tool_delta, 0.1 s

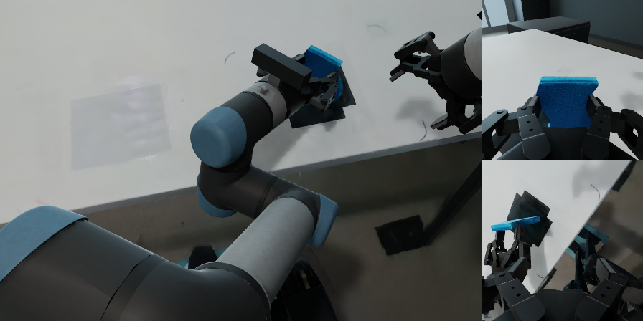R 256 658 467, -27 93 26, 66 37 -65, 85. L 131 764 606, 58 36 73, 79 -4 -61, 55. Camera 860, 0 87 48, 100 0 0

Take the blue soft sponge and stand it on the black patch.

R500500500500500500501 L497500503500500500462
